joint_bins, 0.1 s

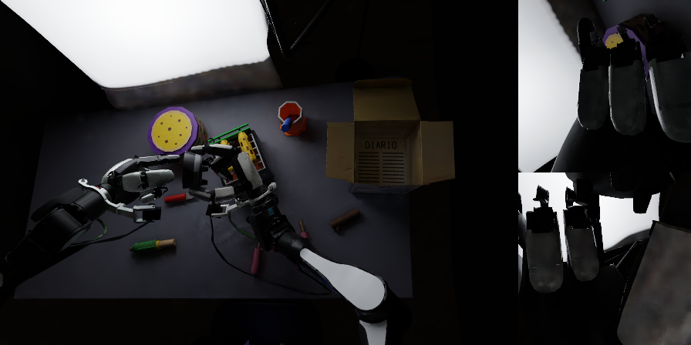R joints -44 -86 74 27 70 7, 473 28 220, 3 64 77, -100 4 0, 71, tips 37 120 70, 41 23 77, 22 73 5, 37 71 -9, 48 71 -25. L joints -1 -52 53 -157 -56 110, 472 76 238, 65 -75 14, 50 29 -81, 93, tips 39 -133 72, 39 -12 78, 22 -72 11, 34 -72 -3, 47 -70 -18. Camera 312 -245 867, 22 19 -96, 0 -98 -20

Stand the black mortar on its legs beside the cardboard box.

128 128 128 128 128 128 75 128 128 128 128 128 128 128 128 128 128 128 128 128 128 128 129 125 128 129 128 125 255 128 128 128 128 128 128 128 128 128 128 128 128 128 128 128
